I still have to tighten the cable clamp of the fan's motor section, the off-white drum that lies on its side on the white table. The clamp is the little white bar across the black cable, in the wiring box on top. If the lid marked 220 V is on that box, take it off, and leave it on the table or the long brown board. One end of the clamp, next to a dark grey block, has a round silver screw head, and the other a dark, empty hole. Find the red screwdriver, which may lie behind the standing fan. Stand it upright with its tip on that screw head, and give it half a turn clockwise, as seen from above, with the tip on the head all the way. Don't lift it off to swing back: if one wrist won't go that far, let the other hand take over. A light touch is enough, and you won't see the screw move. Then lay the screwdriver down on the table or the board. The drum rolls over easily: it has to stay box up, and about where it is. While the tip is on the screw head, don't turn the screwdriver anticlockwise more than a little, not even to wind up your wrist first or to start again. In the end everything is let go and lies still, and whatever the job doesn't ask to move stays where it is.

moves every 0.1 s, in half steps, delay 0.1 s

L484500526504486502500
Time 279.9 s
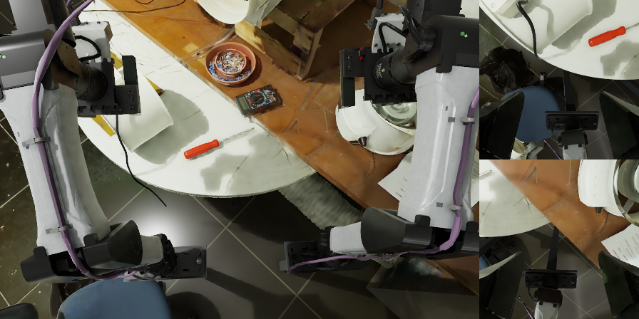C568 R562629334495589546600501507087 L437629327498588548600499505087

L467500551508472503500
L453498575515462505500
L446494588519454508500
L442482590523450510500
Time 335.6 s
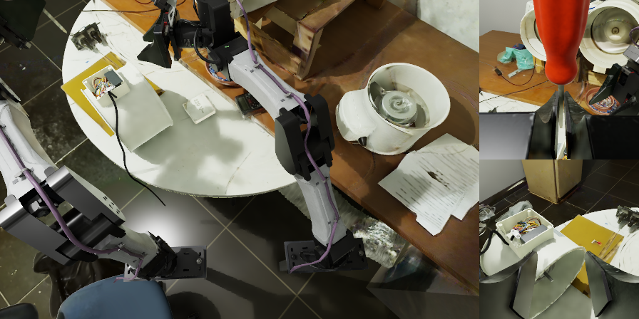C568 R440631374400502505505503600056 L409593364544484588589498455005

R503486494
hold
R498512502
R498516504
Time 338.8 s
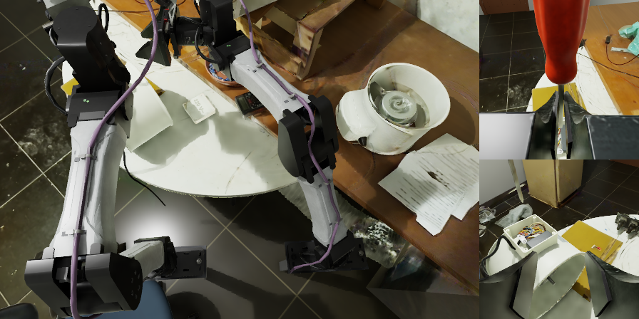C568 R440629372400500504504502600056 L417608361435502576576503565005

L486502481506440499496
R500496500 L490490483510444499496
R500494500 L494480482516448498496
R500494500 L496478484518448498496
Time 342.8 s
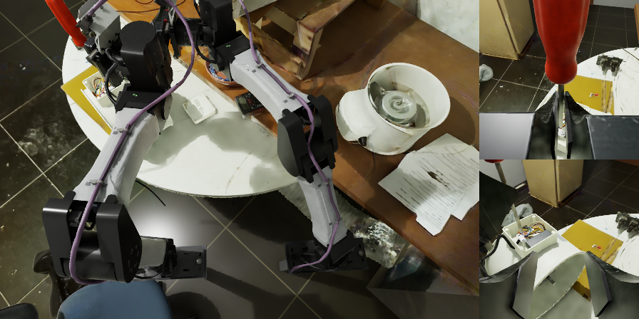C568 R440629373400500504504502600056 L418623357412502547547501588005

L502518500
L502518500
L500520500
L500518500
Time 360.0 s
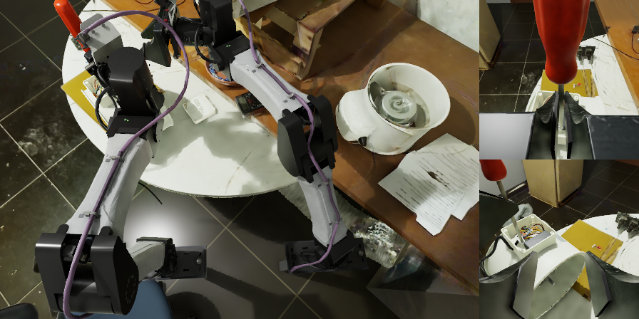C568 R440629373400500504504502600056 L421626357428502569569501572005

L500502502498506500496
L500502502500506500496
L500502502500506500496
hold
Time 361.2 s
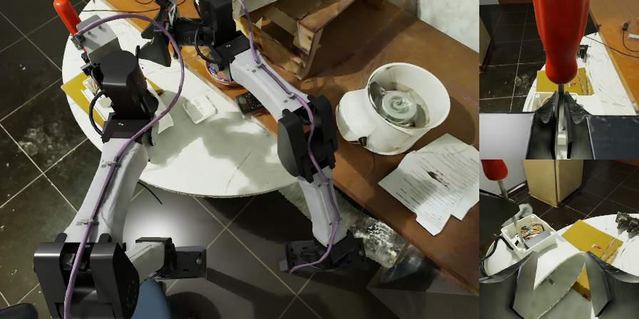C568 R440629373400500504504502600056 L421626357433502574574501567005

hold
hold
L500502500500502500496
L500500500500504500496
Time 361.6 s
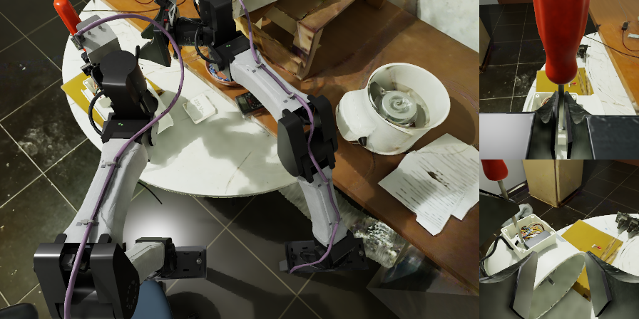C568 R440629373400500504504502600056 L421626357433502574574501567005

L500500500
L498502500500506500496
hold
L498502500500506500496
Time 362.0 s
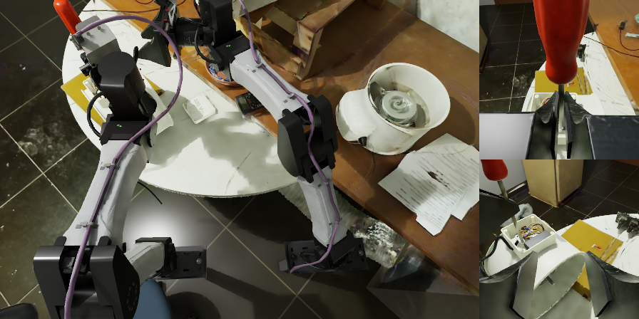C568 R440629373400500504504502600056 L421626357435502576576501565005

L498502500
L500502500500504500496
L500500500500504500496
L500502500500506500496
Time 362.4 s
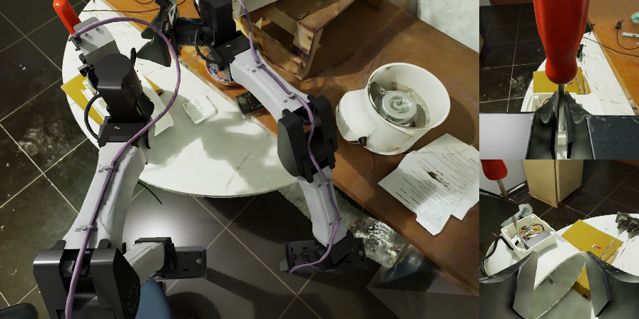C568 R440629373400500504504502600056 L421626357437502578578501563005

hold
L500502500498506500496
hold
L500502500498506500496
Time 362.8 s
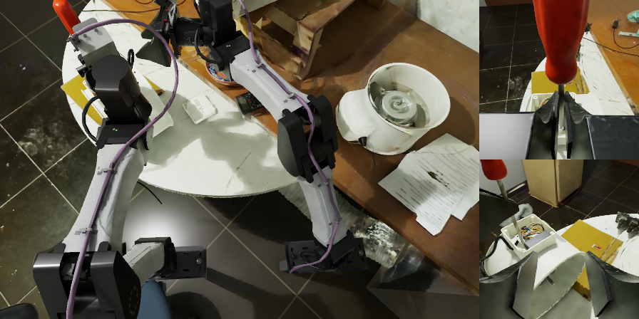C568 R440629373400500504504502600056 L421626357439502579579501561005

hold
L500502500500506500496
hold
L500502500500506500496
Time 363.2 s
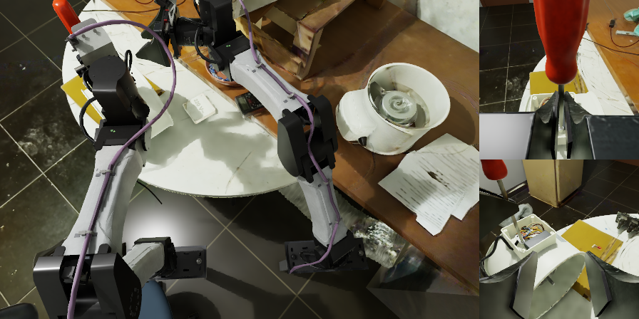C568 R440629373400500504504502600056 L421626357441502581581500559005

hold
L500502502500506500496
hold
L500502502498506500496
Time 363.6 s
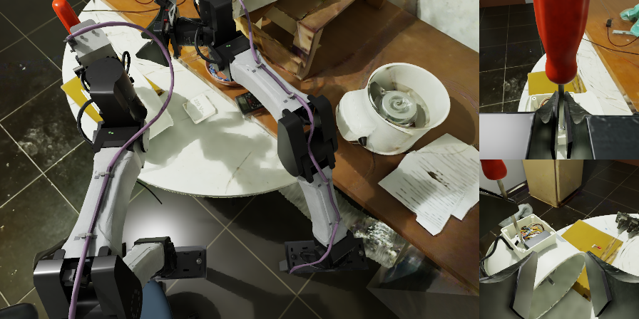C568 R440629373400500504504502600056 L421626357443502582582500557005

L502502502498506500496
L502502502498506500496
L502500500500506500496
L502500500500506500496
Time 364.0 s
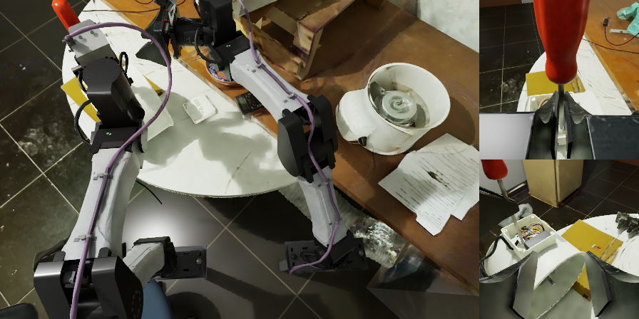C568 R440629373400500504504502600056 L421627357445503584584500555005

L502502500500506500496
L502500502500506500496
L502500502500506500496
L502502502500506500496
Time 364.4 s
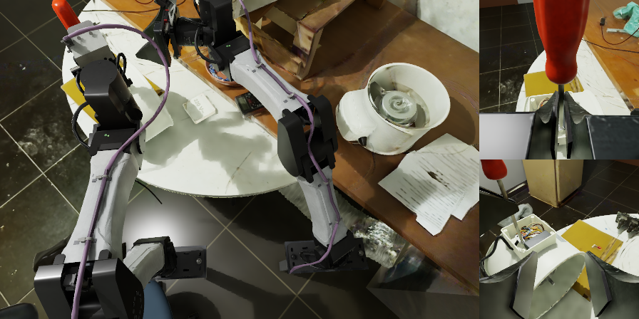C568 R440629373400500504504502600056 L421627357447503585585500553005

L502502502500506500496
L502502502500506500496
L502500502500506500496
L502502502500506500496
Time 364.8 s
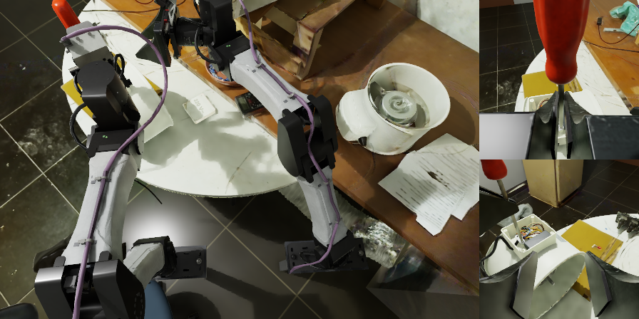C568 R440629373400500504504502600056 L421626357450503586586500550005

L502502500498508500496
L500502500498508500496
L500502500498506500496
L500502500500506500496
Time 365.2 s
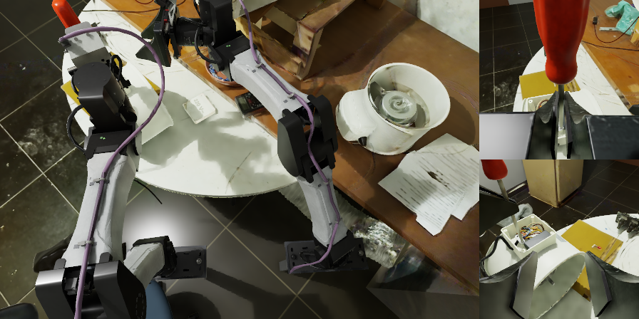C568 R440629373400500504504502600056 L421627358453503588588500547005

L500502500
L502502500500506500496
hold
L500502500500506500496
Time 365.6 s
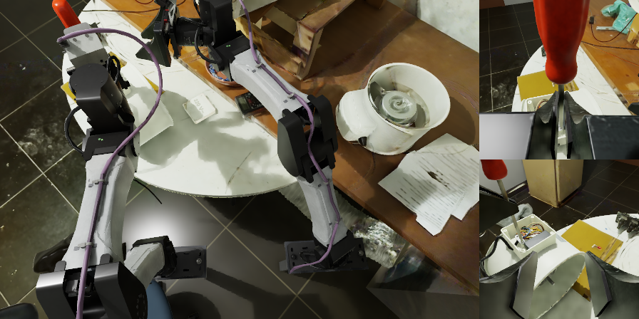C568 R440629373400500504504502600056 L421627358455503589589500545005

L500502500
L500502500498506500496
hold
L500502500498506500496
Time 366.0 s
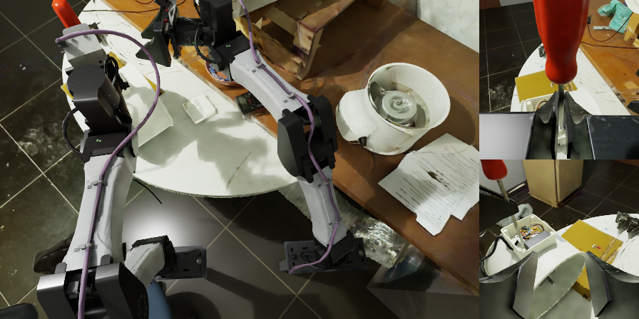C568 R440629373400500504504502600056 L421627358458503591591500542005

hold
L500502500500506500496
hold
L500502500500506500496
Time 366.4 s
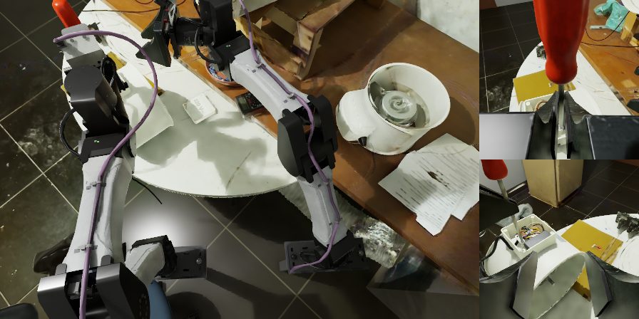C568 R440629373400500504504502600056 L421627358460503592592500540005

hold
hold
hold
hold
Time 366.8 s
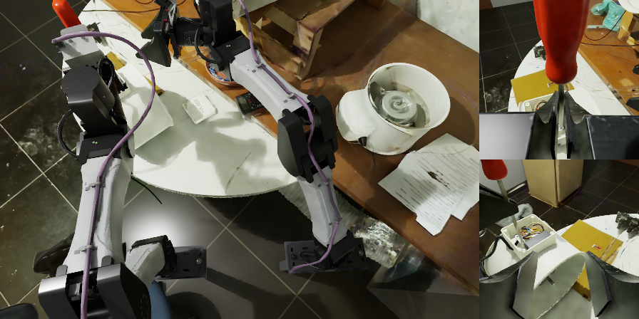C568 R440629373400500504504502600056 L421627358462503592592500538005

hold
L500500500500502500496
hold
L500500500498504500496
L500500500498506500496
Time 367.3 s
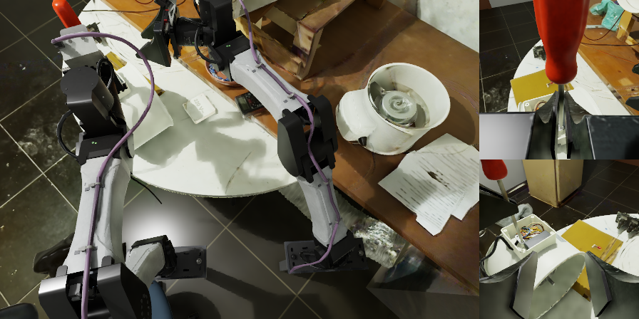C568 R440629373400500504504502600056 L421627358463503593593500537005

hold
L500500500500506500496
hold
L500500500500506500496
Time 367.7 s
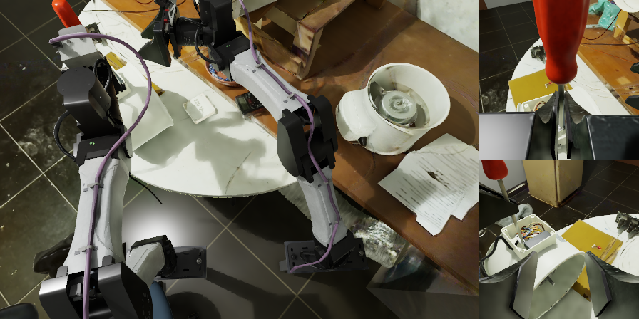C568 R440629373400500504504502600056 L421627358466503594594500534005

hold
L500500500498504500496
L500500500498504500496
L500500500498506500496
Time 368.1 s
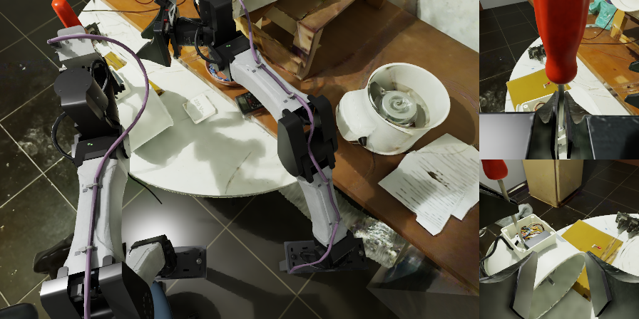C568 R440629373400500504504502600056 L421627358468503595595500532005

hold
L500500500500506500496
hold
L500500500498506500496
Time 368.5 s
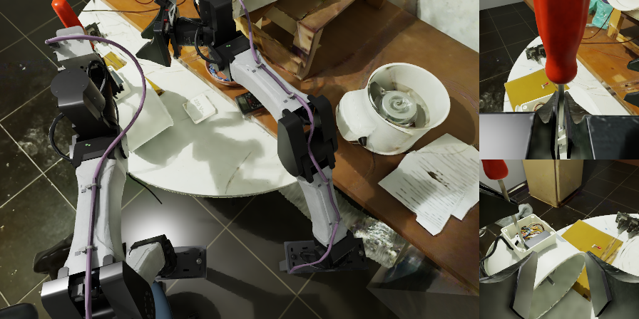C568 R440629373400500504504502600056 L421627358471503596596499529005

hold
L500500500498506500496
L500500500
L500500500500504500496
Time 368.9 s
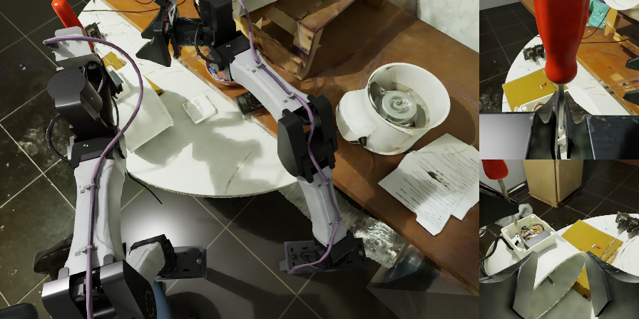C568 R440629373400500504504502600056 L421627358473503596596499527005

L500500500500504500496
L500500500500506500496
hold
L502500500500506500496
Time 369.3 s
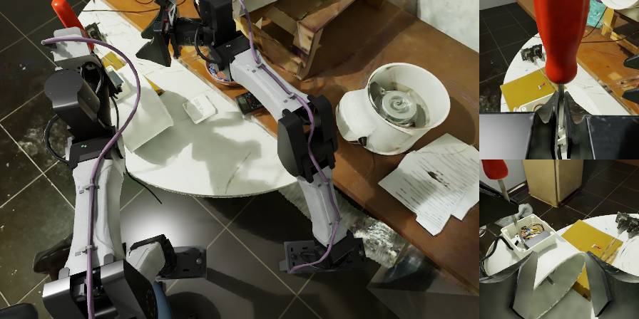C568 R440629373400500504504502600056 L421627358476503597597499524005

hold
L502500500500506500496
hold
L500500500500506500496
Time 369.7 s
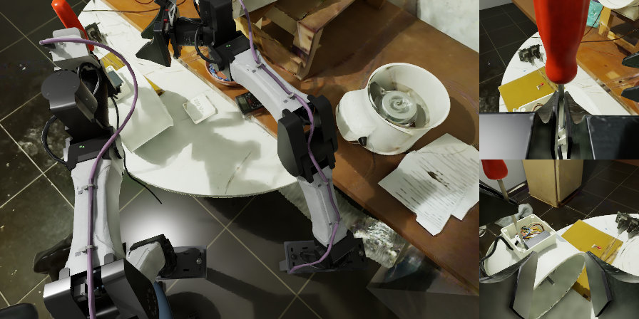C568 R440629373400500504504502600056 L422627358478503598598499522005

hold
L500502500500506500496
hold
L500502502500506500496
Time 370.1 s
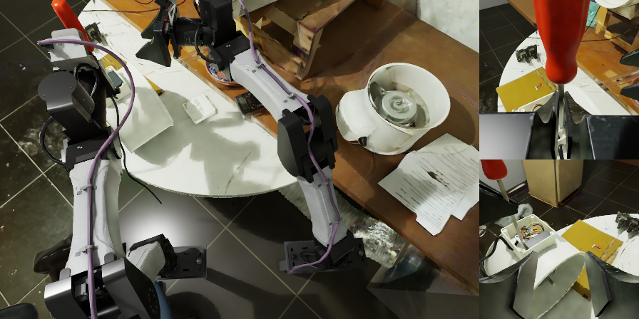C568 R440629373400500504504502600056 L422627358481503598598499519005

hold
L500502502500506500496
hold
L500500502500506500496
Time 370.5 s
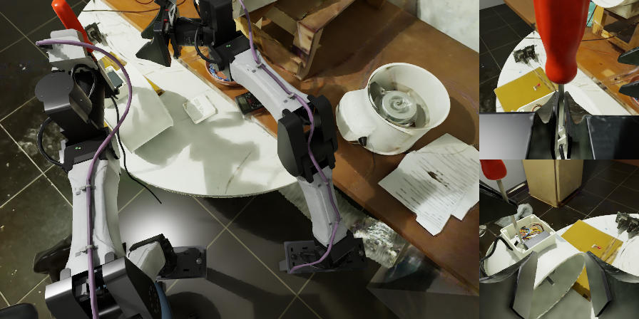C568 R440629373400500504504502600056 L422627358483503599599499517005

hold
L500500502500506500496
L498502504
L498502504500506500496
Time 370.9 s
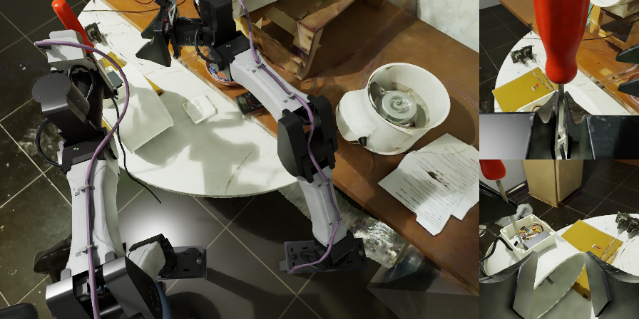C568 R440629373400500504504502600056 L422627357486503599599499514005

L498502504
L498500504500506500496
L498502504
L499502506500506500496
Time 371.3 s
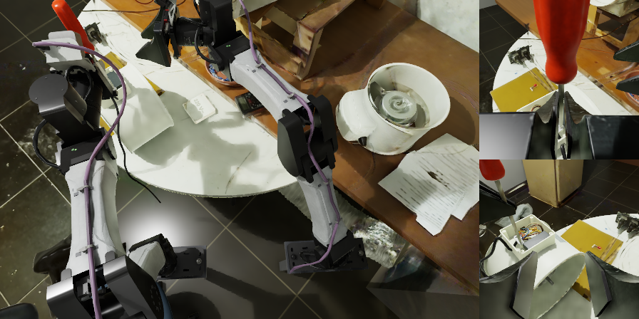C568 R440629373400500504504502600056 L422627357488503599599499512005

L497502506
L497500506500506500496
L497502506
L499502506500506500496
